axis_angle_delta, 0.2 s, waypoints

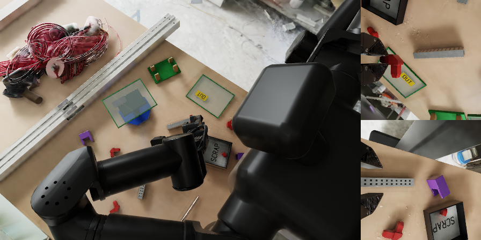R 22 -213 54, -11 49 -87, 98 21 0, 42. L 220 -41 136, 15 -55 -82, 72 -51 47, 12. Camera 137 185 964, 17 -22 -96, -79 -62 0

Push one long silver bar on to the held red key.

right position: 0.1 0.6 -0.9; rotation: 0.07 -0.99 0.08 0.3; gripper: 4.2
left position: 0.0 0.0 0.0; rotation: -0.57 0.52 0.64 0.7; gripper: 0.0
